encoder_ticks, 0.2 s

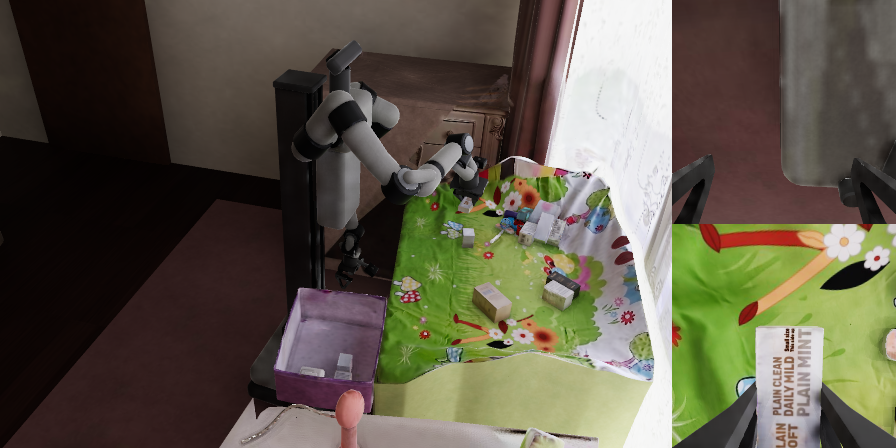R joints -51 11 -65 -105 31 74 -24, 417 133 85, 3 35 -94, 99 -12 -1, 34. L joints 40 13 4 -58 -5 22 -2, -22 226 -436, -12 4 -99, -2 -100 -4, 89. Torso joints 560. Base. Camera 669 -1620 1175, -31 77 -56, 93 37 0
1464,2179,1314,855,2397,2889,1775,34,2506,2196,2096,1392,1987,2298,2021,89,560,0,0,2048

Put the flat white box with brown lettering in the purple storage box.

1462,2222,1309,812,2403,2880,1775,16,2506,2196,2096,1392,1987,2298,2021,89,560,0,0,2048
